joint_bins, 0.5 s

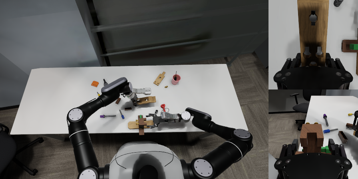R joints 64 63 -106 -100 56 -26 36, 307 -56 112, 1 97 -25, 100 -1 0, 62. L joints -87 21 103 -76 -39 46 -52, 467 16 87, 0 -29 -96, -100 -2 1, 48. Camera 59 29 1159, 43 0 -90, -5 -100 -2

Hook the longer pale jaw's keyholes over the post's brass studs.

128 127 128 128 128 128 127 244 153 201 100 68 105 81 149 20
